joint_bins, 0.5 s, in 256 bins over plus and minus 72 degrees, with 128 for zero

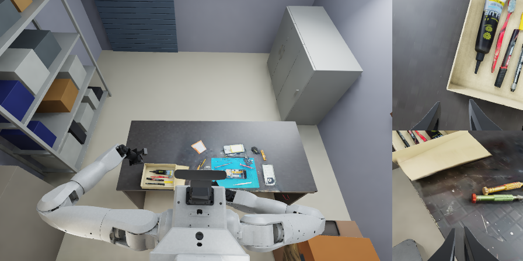R joints -19 -59 75 122 -40 -10 -11, 339 -35 67, 48 71 -51, 83 -56 0, 9. L joints 51 81 -77 -101 28 19 51, 488 390 130, 11 -40 -91, -97 -25 -1, 29. Camera -118 12 1424, 55 1 -83, 1 -100 0

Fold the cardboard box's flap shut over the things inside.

130 136 127 121 133 130 129 27 128 128 128 128 128 128 128 85
